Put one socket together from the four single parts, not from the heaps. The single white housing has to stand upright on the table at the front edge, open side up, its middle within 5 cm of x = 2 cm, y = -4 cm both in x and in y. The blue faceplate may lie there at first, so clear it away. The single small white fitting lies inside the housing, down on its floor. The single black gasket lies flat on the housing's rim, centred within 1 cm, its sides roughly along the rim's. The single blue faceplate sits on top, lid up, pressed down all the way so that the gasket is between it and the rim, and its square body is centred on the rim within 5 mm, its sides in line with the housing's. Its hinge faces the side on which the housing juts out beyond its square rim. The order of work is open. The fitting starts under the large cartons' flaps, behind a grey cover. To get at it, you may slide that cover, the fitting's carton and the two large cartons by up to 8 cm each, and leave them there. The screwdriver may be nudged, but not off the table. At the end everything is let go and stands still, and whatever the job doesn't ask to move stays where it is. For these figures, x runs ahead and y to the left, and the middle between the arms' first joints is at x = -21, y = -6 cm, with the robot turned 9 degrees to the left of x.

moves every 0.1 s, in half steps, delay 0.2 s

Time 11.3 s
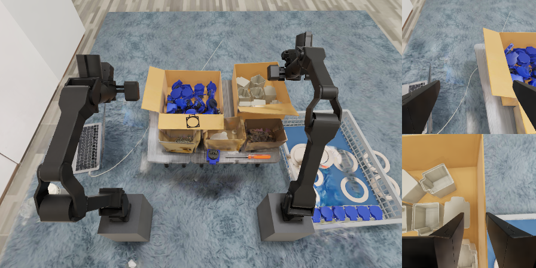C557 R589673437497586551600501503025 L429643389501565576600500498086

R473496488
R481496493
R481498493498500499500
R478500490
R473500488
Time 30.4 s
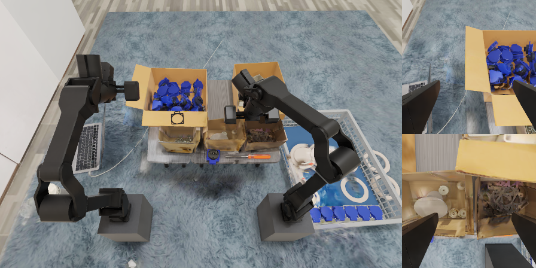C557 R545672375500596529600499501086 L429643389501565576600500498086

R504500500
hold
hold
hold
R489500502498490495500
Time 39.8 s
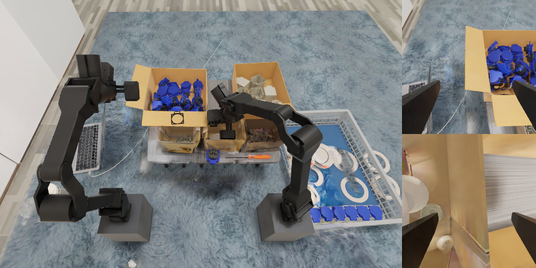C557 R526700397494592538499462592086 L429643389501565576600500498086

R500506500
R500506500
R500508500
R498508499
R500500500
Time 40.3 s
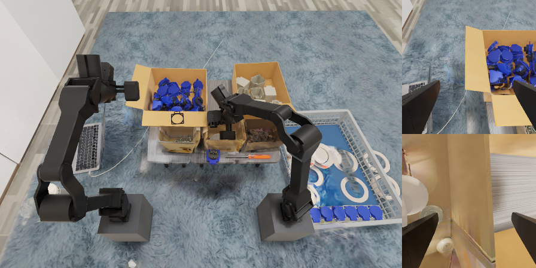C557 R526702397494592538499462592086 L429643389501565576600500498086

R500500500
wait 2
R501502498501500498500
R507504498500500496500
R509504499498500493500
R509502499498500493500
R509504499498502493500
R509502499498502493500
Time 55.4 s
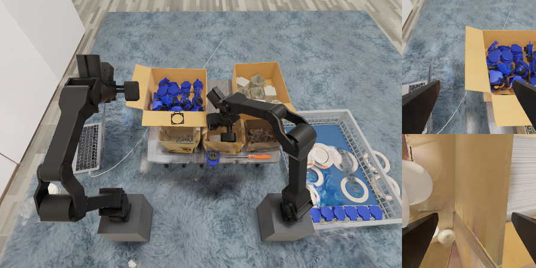C557 R530703393508594532498468595086 L429643389501565576600500498086

hold
R504500500499500497500
R507500498496502492500
R504500500498502495500
R506498500498502495500
R500500500500500500500
R500500500500500500500
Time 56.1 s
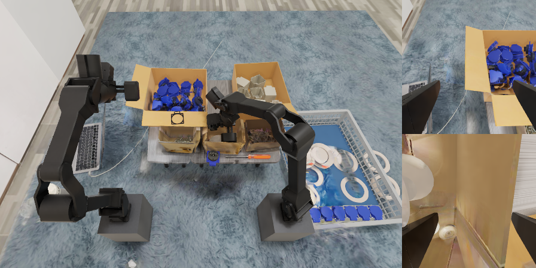C557 R531703393511595531497470595086 L429643389501565576600500498086

hold
hold
hold
hold
R504500500500502496500
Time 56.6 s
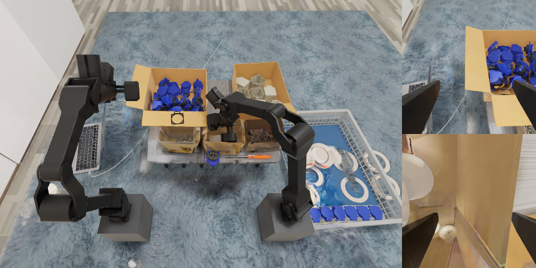C557 R531703393512594531497469595086 L429643389501565576600500498086

R507500498498502493500
R507500498498502493500
R507502498498504493500
R500500500500500500500
R500500500500500500500
hold
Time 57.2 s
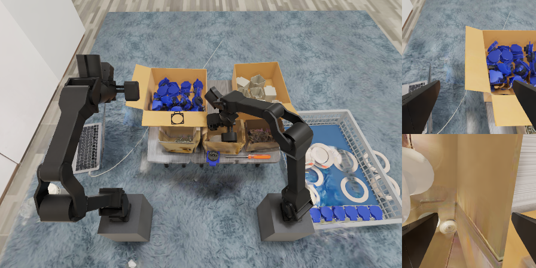C557 R532702393516594530497470595086 L429643389501565576600500498086

hold
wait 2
R503504499497500501500
R504504500496500505500
R504506500
R507506498498500499500
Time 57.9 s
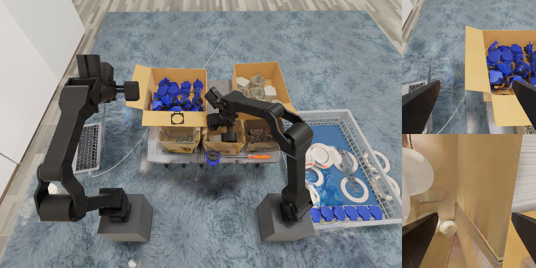C557 R532703393514595529498471596086 L429643389501565576600500498086

R508502496498500495500
R510500497496502492500
R510502497496500492500
R510502497498500493500
R511502498498498493500
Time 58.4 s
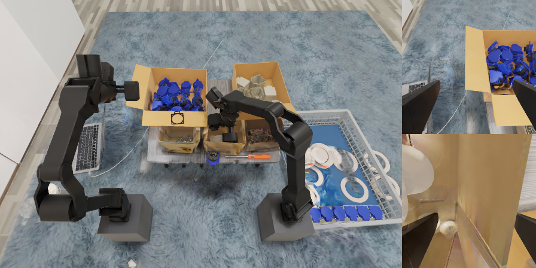C557 R534703392518595527498473596086 L429643389501565576600500498086

R511500498499498491500
R508502496500498494500
hold
hold
hold
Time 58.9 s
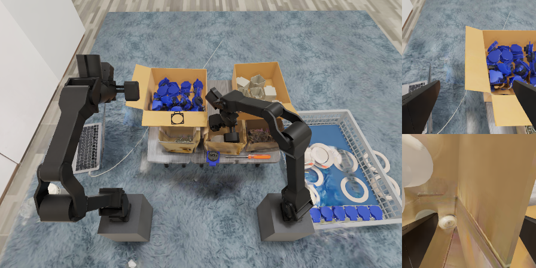C557 R536703392522594528496472596086 L429643389501565576600500498086

hold
R499494502497496501500
R497488508497492501500
R494476511497490501500
R492468510497490501500
R495452507498494499500
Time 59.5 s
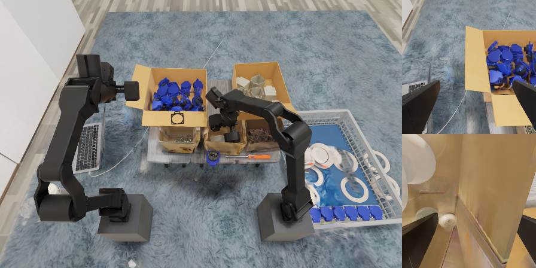C557 R535700393521594527491475596086 L429643389501565576600500498086

R496438505
R495428502
R496422500
R496434494501506503492
R494444487500514504492
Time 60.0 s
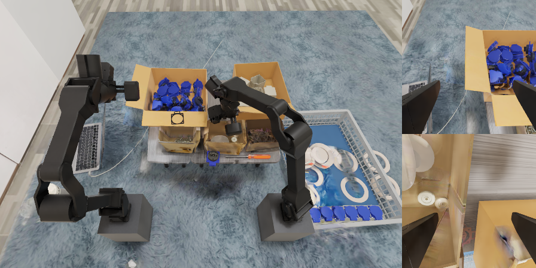C557 R534685394521594526489476596083 L429643389501565576600500498086

R492466480499526508485
R491476478500534513485
R493484474499538515485
R493486474499538515486
R496488477501538513485
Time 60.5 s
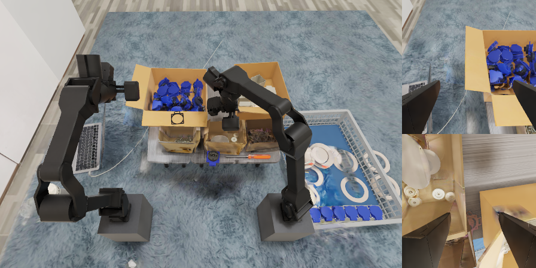C557 R533678388520596520515477596050 L429643389501565576600500498086

R497488480501538513488
R500492483507538511485
R499494485509536510489
R500496487510536508496
R503496491510538508491
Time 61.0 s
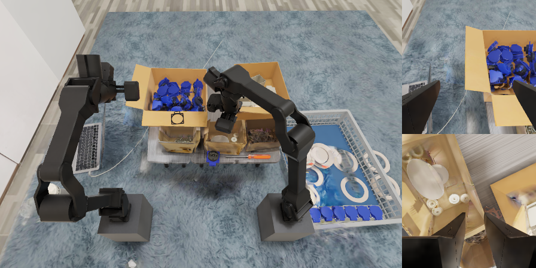C557 R532677383518597518546475585021 L429643389501565576600500498086

R503498491509538510496
R506498489509538510500
R505498491510538508494
R505498491510538508500
R505498493510538508500
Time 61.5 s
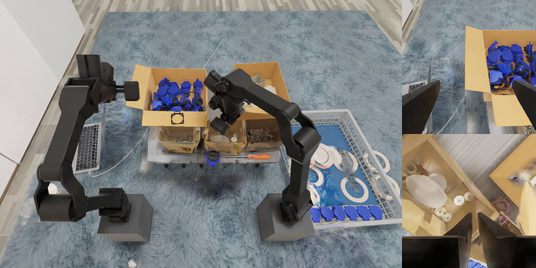C557 R534677380518596521572472563008 L429643389501565576600500498086

R505500493510538508500
R508500495509538503495
R511504493506538500495
R512504496505540498500
R512504496506540496500
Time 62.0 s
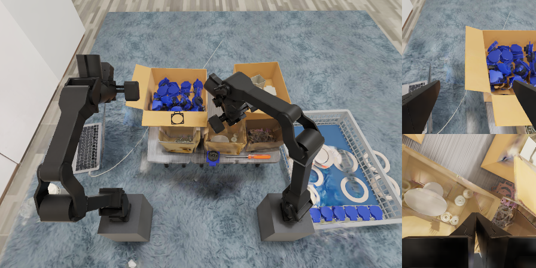C557 R536677378524595521589470534000 L429643389501565576600500498086

R513506499505540493500
R511508500504538495500
R511510500504538495500
R509510499504538495500
R506510500501526496500
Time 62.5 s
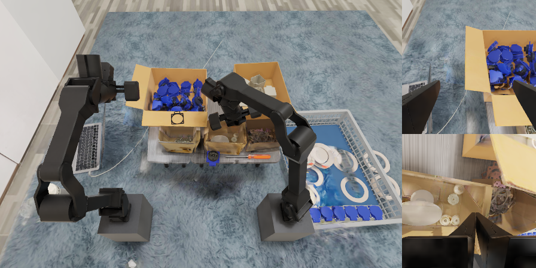C557 R539680378535592515593464502000 L429643389501565576600500498086

R506510500499512497500
R504512501
R502512501498502499500
R502510501
R502508501
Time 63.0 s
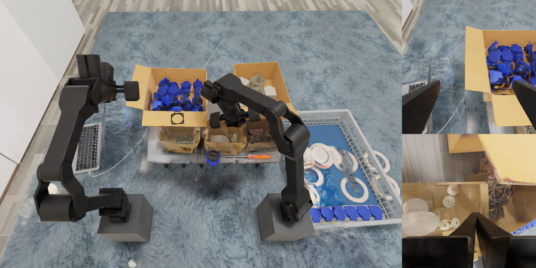C557 R540683377539591511592462494000 L429643389501565576600500498086

R499508502500502500500
R500508500
R500508500498502499500
R500508500
R499506502
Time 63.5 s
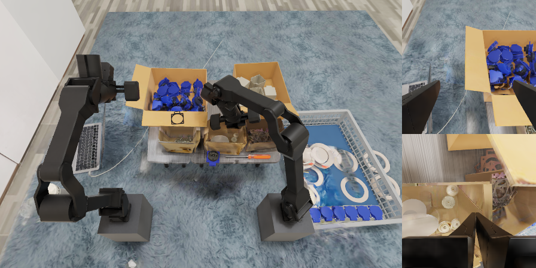C557 R540685377540591510592461493000 L429643389501565576600500498086

R499506502500500500500
R499508502
R499508502498502499500
R500508500
R499504502
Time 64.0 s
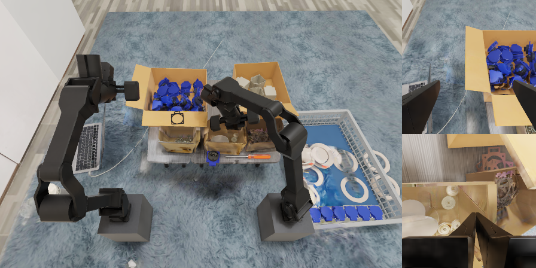C557 R541687377541591508591460493000 L429643389501565576600500498086

hold
hold
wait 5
R499504497
R501508498
R499510497498500499500
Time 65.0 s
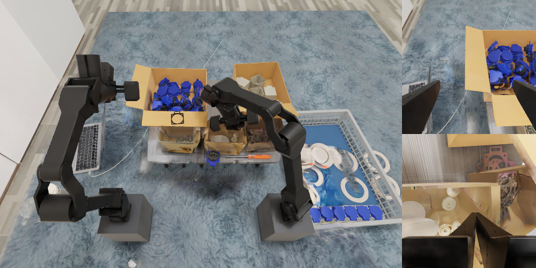C557 R541688377541591508591460493000 L429643389501565576600500498086

R501508498
R498508499
R498510499
R498510499
R499508497497500501500
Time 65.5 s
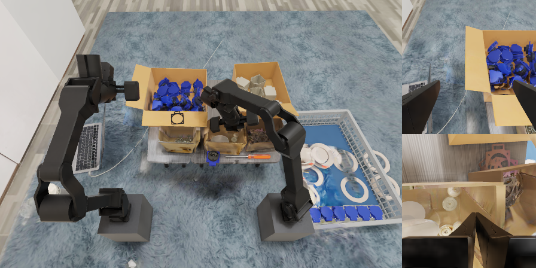C557 R540690377541591507591460493000 L429643389501565576600500498086

R499510497
R501508498
R501510498
R499510497498502499500
R499510497
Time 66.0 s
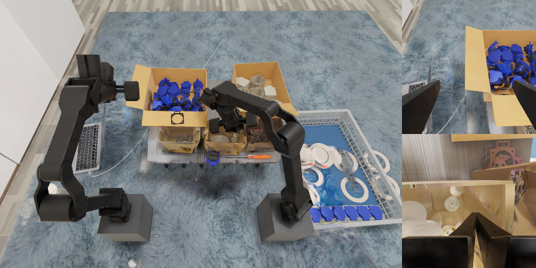C557 R540692377540591506591460493000 L429643389501565576600500498086

R500508500
R500508500500498500500
R499508497
R499510497500496500500
R501510498
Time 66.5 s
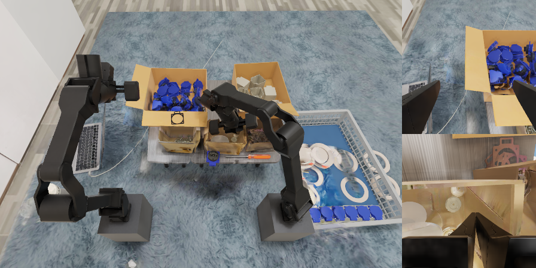C557 R540694376540591506591460493000 L429643389501565576600500498086

R500510500501496503500
R500508500
R501508498501496503500
R501508498
R498510499502496501500
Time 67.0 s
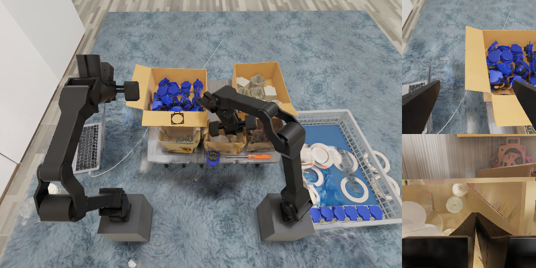C557 R540696376539592507592461495000 L429643389501565576600500498086

R499508497
R501508496497496501500
R499508497494498504500
R499510497494498504500
R499508497495500502500
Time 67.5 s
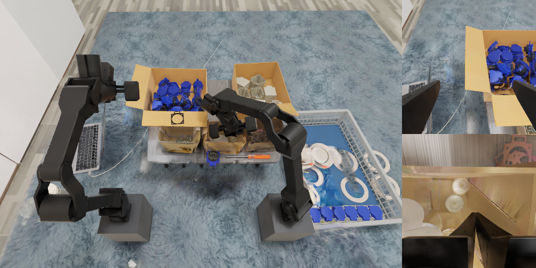C557 R540699376537593507593463498000 L429643389501565576600500498086

R499510497496502499500
R498510499496504494500
R498510499495504492500
R498506499496504492500
R499506502500504494500
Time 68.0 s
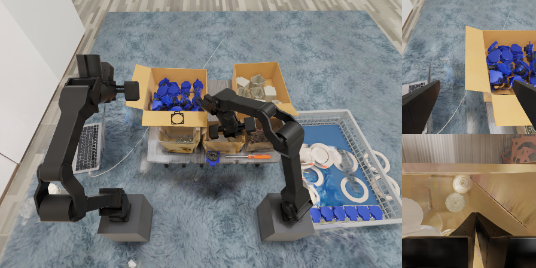C557 R539701375538592503592462497000 L429643389501565576600500498086

R497508501500504494500
R497508503500504494500
R497508503500504494500
R499508504
R499508504
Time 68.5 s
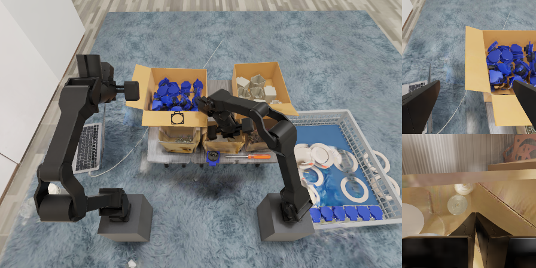C557 R538703376544590501590456494000 L429643389501565576600500498086

R497506503
R497506503
R499504504
hold
hold
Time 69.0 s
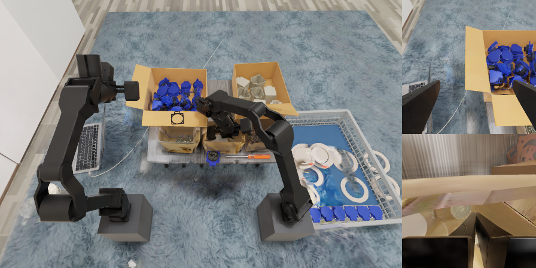C557 R538704377544590501590456494000 L429643389501565576600500498086

hold
R499500504499498497509
R498500506498496495509
R496500505496496494508
R496500505494496493508
R493500506495498496509
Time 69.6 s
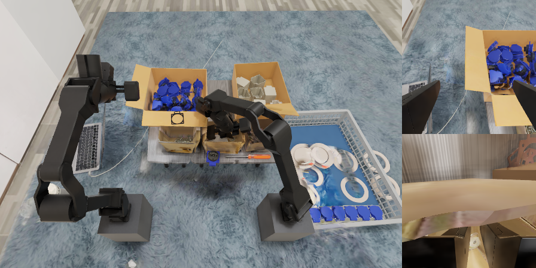C557 R537704378547589501588454496010 L429643389501565576600500498086

R493500506495498496506
R497500503
hold
hold
hold
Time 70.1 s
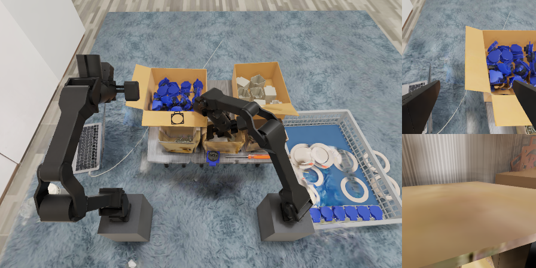C557 R536704379549587499587451499018 L429643389501565576600500498086

R500502500
R500504500
R500504500
R501504498502500501500
R501504498
R500504500
R501504498
R501504498503500499500
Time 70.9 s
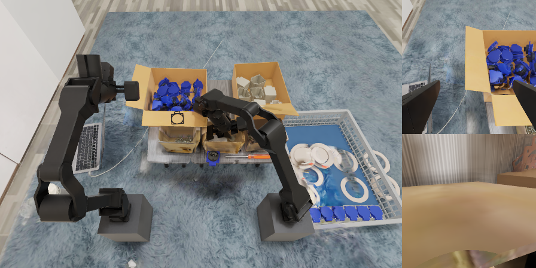C557 R536705379548588500588452498018 L429643389501565576600500498086

R500504500
R500500500
R500500500
hold
hold
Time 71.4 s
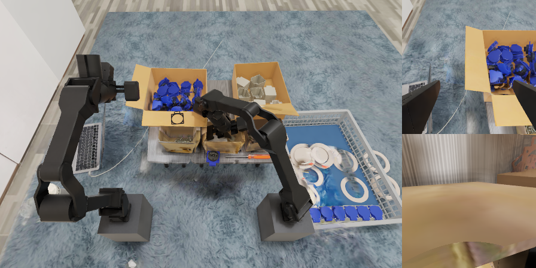C557 R536705379548588501588452498018 L429643389501565576600500498086

R503504499500500500495
R505502498500500500495
R507504494
R507504494
R508504496501498498496
R508504496
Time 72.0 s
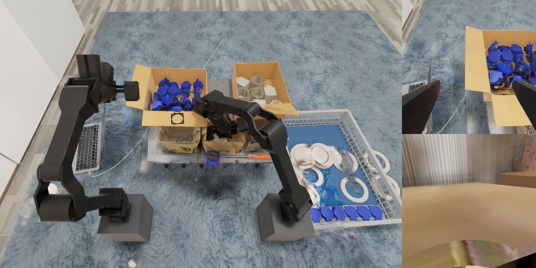C557 R537705378548588502588452498011 L429643389501565576600500498086

R506504496
R501502496498500499506
R501502496
hold
hold
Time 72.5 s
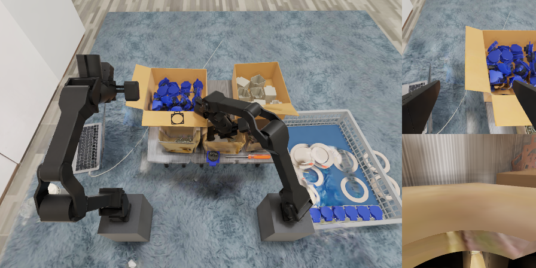C557 R537705378548588503588452498004 L429643389501565576600500498086

R503502499
hold
R501498498500500500500
R501494498504500501500
R501494498
R498492499504500501506
R494490500506498502506
R494492500
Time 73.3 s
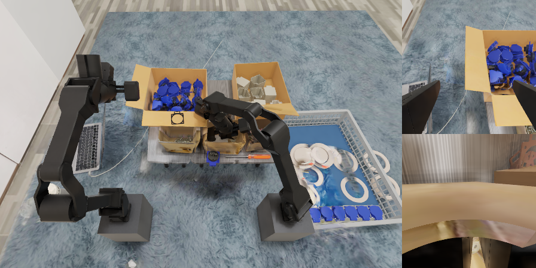C557 R538705377548587503587452498006 L429643389501565576600500498086

R493492502506500502508
R491490501508500503508
R491490501508500503505
R495492502
R497494503
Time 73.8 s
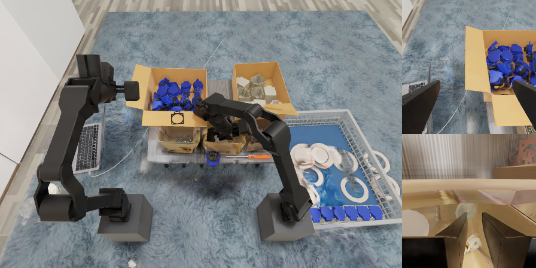C557 R537704376548587506588452497017 L429643389501565576600500498086

R497494503
R496496505
R498496506
R499496504
hold
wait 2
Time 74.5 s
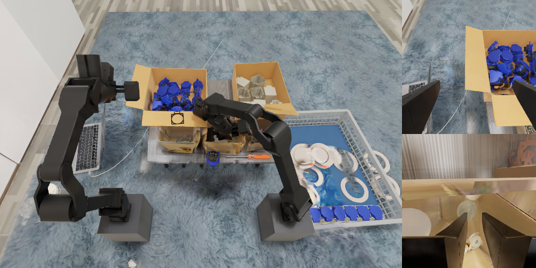C557 R537704376548588507588453497017 L429643389501565576600500498086

hold
R499502502
R500502506499500497500
R499502508
R500504506
R499504502
R499504502
R500502500
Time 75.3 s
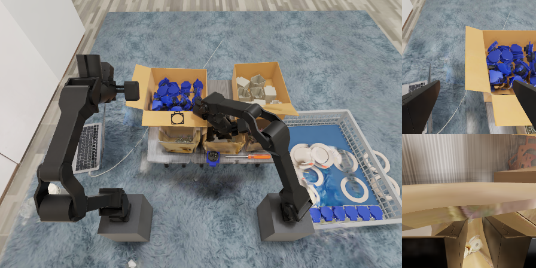C557 R537704378548587506587452497017 L429643389501565576600500498086

R500504500
R500504500
R500504500
R500504500
R501506498
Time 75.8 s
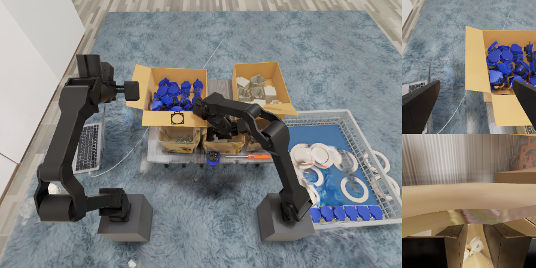C557 R537705378548587507588452497017 L429643389501565576600500498086

R500500500
hold
hold
hold
R498502499
R498504499
R500504500
R501506498
R501504498
R500500500
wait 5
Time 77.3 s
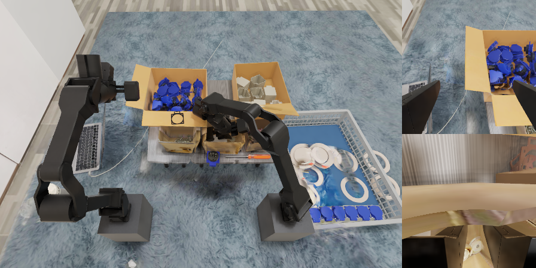C557 R537705378548587507588452497017 L429643389501565576600500498086

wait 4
R500498496501498503500
R498494493
R500498494
R498496495499498502500
R498494495
R498494495
R495496496500498504505
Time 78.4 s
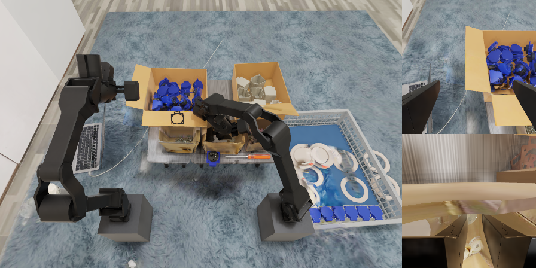C557 R536704377547588507588453498017 L429643389501565576600500498086

R493496495502498507505
R495498496502498507500
hold
hold
hold
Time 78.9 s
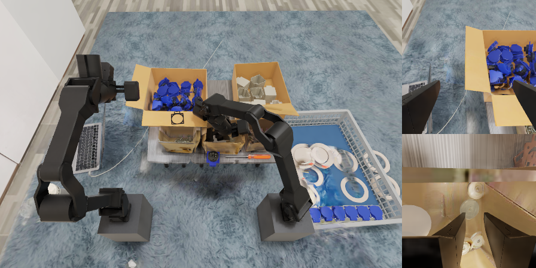C557 R535704376544590509590456499021 L429643389501565576600500498086

hold
R500500500496502500500
R500500504492504499500
R500502506490504498500
R500504506489504500500
R500504504494504500500
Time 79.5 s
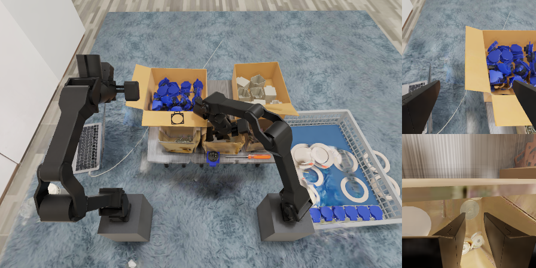C557 R535704377544590504590456499021 L429643389501565576600500498086

R499500502
hold
hold
hold
R498502499
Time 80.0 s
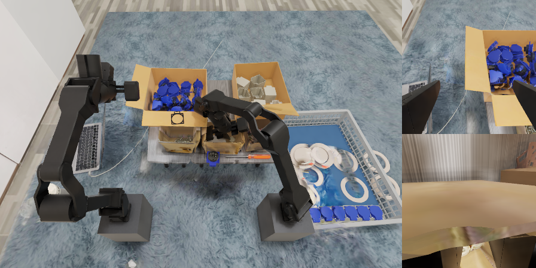C557 R535705377544590501590456499021 L429643389501565576600500498086

R500504500
hold
R500504500
hold
R500504500
R500500500
R500500500
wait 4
R501504498
hold
R501504498
R501504498
R501504498
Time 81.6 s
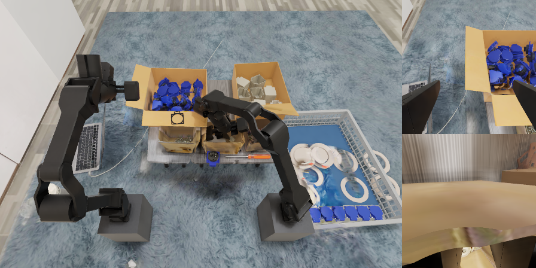C557 R535705377544590501590456499021 L429643389501565576600500498086

R500500500
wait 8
R499500502
R498500499
R496500500
hold
R496500500
hold
R496500500
